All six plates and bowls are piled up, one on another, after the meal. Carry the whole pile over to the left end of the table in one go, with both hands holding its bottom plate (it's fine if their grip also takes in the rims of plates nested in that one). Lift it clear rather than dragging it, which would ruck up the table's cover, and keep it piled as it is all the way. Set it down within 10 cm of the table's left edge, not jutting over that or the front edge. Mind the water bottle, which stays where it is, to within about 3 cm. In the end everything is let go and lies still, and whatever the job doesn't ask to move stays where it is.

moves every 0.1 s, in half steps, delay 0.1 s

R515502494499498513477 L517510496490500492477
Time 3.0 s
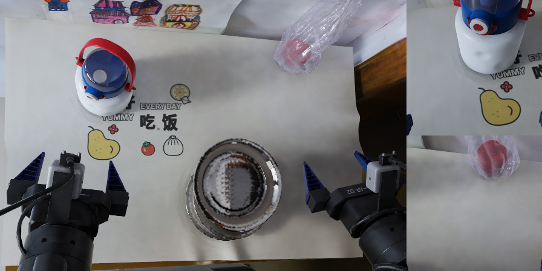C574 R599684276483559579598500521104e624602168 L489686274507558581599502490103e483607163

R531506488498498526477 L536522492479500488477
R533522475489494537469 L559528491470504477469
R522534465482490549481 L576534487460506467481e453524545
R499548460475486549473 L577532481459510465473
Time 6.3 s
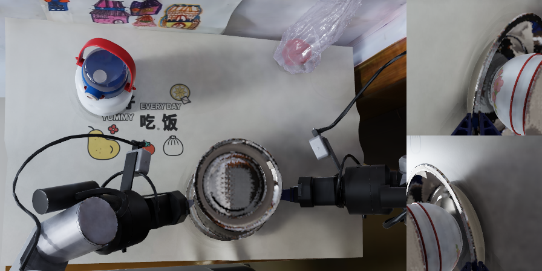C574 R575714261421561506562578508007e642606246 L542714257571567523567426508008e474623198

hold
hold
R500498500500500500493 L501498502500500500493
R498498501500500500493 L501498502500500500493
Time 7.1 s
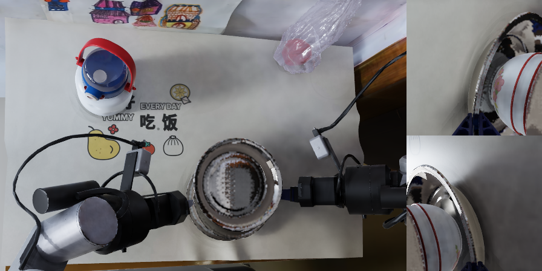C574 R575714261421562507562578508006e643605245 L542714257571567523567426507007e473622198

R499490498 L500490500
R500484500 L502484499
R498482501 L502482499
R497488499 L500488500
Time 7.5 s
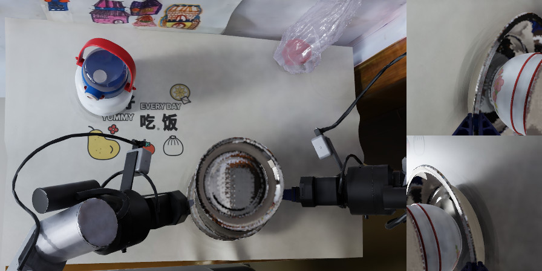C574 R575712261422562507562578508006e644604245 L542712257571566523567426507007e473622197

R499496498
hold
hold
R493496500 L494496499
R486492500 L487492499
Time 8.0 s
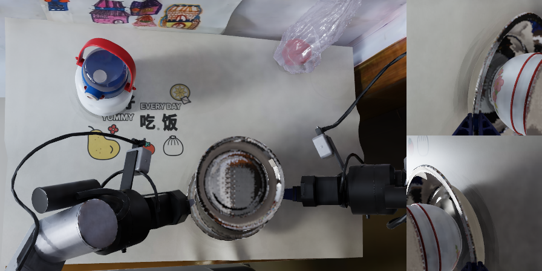C574 R575711261422562507562578508006e645603246 L541711258571566523567426507007e472621196

R471484503501496502495 L474484501500498500494
R460478506 L462480502500496500494
R442474508500494500495 L446476503500494500494
R430472507498494501495 L433474502499494498494
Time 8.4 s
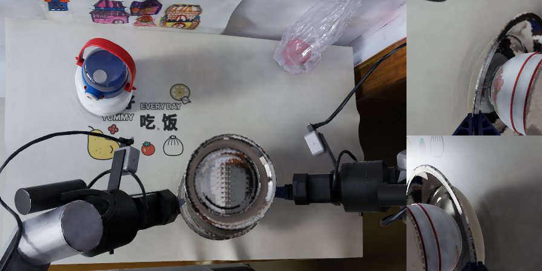C574 R569707262421561505562578509006e645601248 L535707258571566524567426508007e468619194

R414476509501492502495 L419478502500494500494
R405482507500492500495 L408484500500494500494
R401490505500494500495 L404494498500494500494
R402496502501494502495e444520521 L404500498
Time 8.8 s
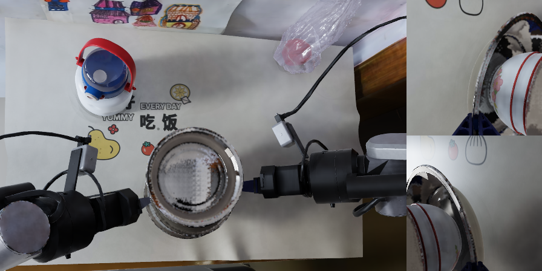C574 R552704264421561502561578512006e638601255 L518703258570566527566426511007e460615192

R401504498 L403508494498496501494
R399506502501496502495 L401510498498494501494
R400506499 L402512495
R400508496500496500495 L403514494
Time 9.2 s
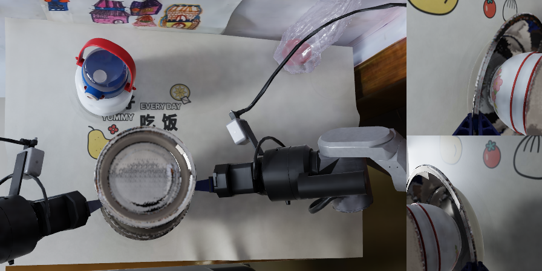C574 R532705263421561500561578513006e625606258 L499704257569566529566426512006e455612193

R409510492 L411516491500496500494
R418510494 L419514492
R434514492 L436518491
R445518494500498500495 L447522493497496499494
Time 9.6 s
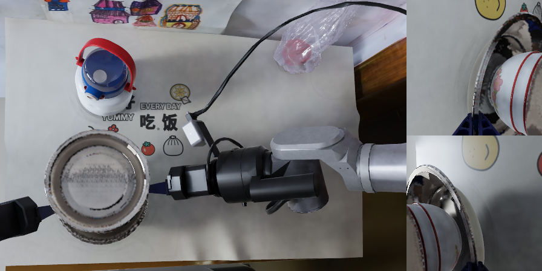C574 R515707262421561499561578514006e610610258 L481707255569566530566426513006e453612198

R466522497 L466526497
R479524498 L480526499
R490520500 L493520500
R494516499 L496516498
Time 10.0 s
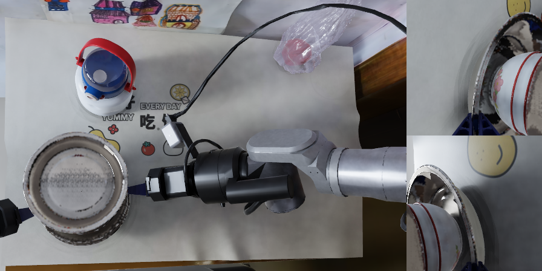C574 R508712261421561498560578515006e601613255 L475712254568567530566426514007e453613206

R499510498 L500512500
R499508498 L503508501
R499504498e498508487 L503504501
Re502508489
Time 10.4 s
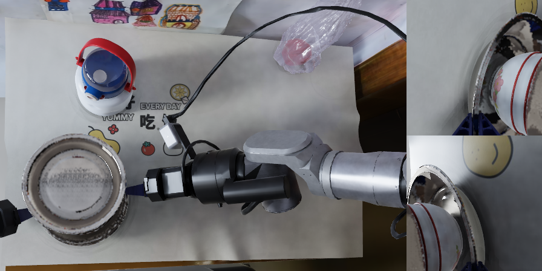C574 R508713261421561498560578515006e598614253 L474714254569566530565426515007e454614210

hold
hold
hold
hold
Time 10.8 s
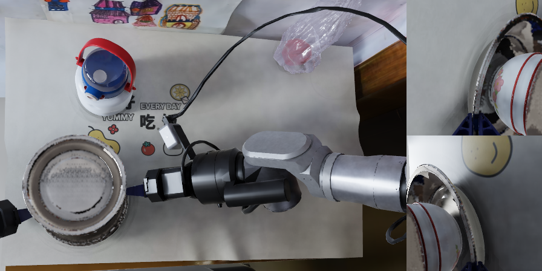C574 R508714261421561498560578515006e598615252 L474714254568566530565426515007e454614210

R500502500500500500514 L503502501500498500514
R500502500500500500507 L503502501500498500507
hold
R504502502 L495500496
R504502502 L495500496
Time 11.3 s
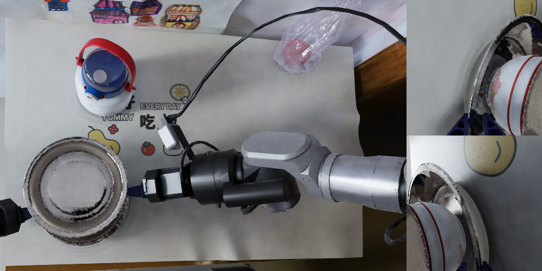C574 R507713261421561497560579515013e598615252 L475714254569566531565426515014e455614209

R504502502
hold
R506500501 L494498499
R510496500 L492494498
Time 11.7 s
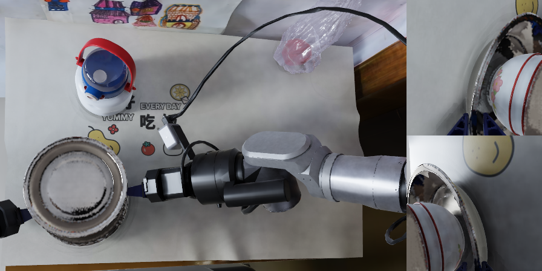C574 R507714261421561498560579515013e599614252 L475714254568566531565426515014e454614209

R520484501 L481482494
R528474502 L472474488
R534468503501498502506 L466470482501502502506
R536464499501498502506 L466466482500502500506
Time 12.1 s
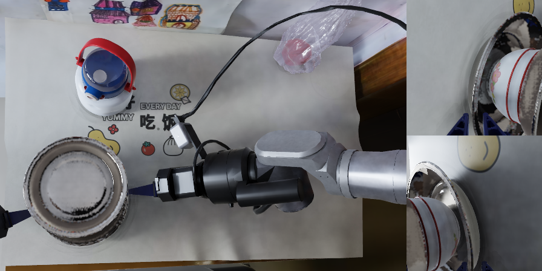C574 R513711261421562498561578514014e606613255 L471710252568566531565426515014e452612206

R527470501501500502508 L472472488500500500508
R517476500501500502505 L480480492500500500505
R506486498 L492490496
R501494502 L497498499
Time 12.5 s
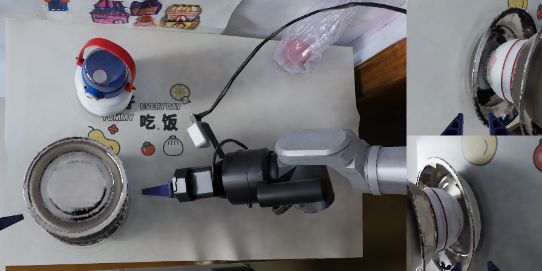C574 R519706261421561498560578514022e615610258 L466705250568566530565426515022e449609203

R497496502 L500500500
R498498504
R497498502
R498498501
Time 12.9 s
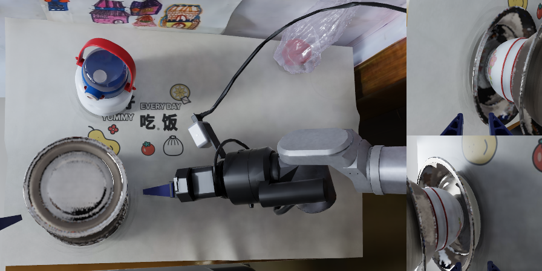C574 R519706261421561498560578515022e615610258 L465705250568566530565426515022e449609203

hold
hold
hold
hold
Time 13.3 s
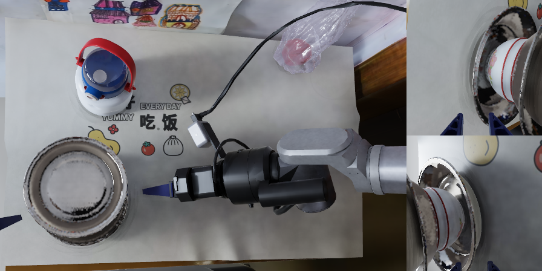C574 R518706261421561498560579515022e615610258 L465705250568566530565426515022e449609203

hold
hold
hold
hold
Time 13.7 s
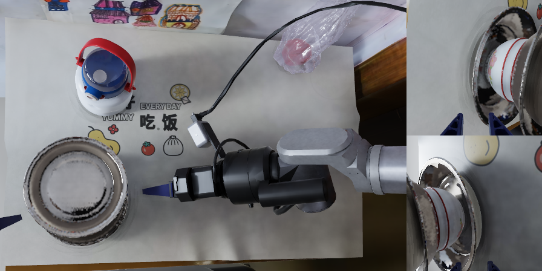C574 R518706261421561498560579515022e615610258 L465705250568566530565426515022e449609203

done
